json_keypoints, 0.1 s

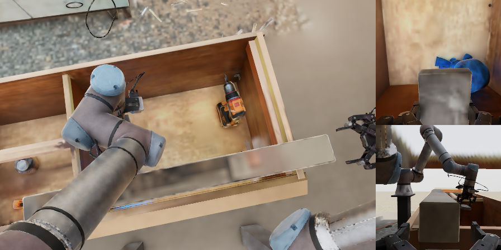R 342 -457 448, -5 100 -5, 100 5 0, 88. L 516 200 328, -13 23 -96, -99 -7 11, 68. Camera 292 -15 1229, 21 -3 -98, -14 -99 0
{"right": {"points": [347.7, -576.7, 453.7, 287.9, -459.7, 448.2, 395.4, -454.2, 447.8]}, "left": {"points": [530.9, 172.3, 444.0, 472.2, 197.4, 333.3, 559.1, 203.2, 323.3]}}

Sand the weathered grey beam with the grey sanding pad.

{"right": {"points": [348.0, -592.2, 453.7, 288.1, -475.3, 448.2, 395.5, -469.7, 448.2]}, "left": {"points": [565.9, 166.2, 352.5, 516.4, 193.2, 241.3, 583.6, 197.8, 233.2]}}
